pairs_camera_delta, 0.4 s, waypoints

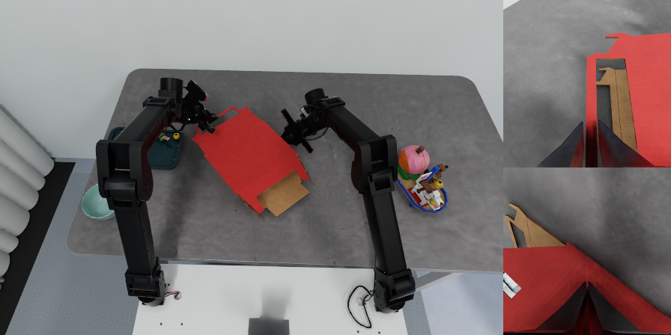R 95 -93 1044, -70 32 64, 58 78 24, 0. L -123 -163 984, 59 -6 80, 63 66 -41, 9. Camera 872, -1 -53 -85

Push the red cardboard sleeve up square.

R: position x=-7 y=+10 z=+0 rotation rx=-1.1 ry=-0.6 rz=-1.0 | L: position x=+2 y=-3 z=+0 rotation rx=+0.4 ry=-0.1 rz=-0.6 grip=-9
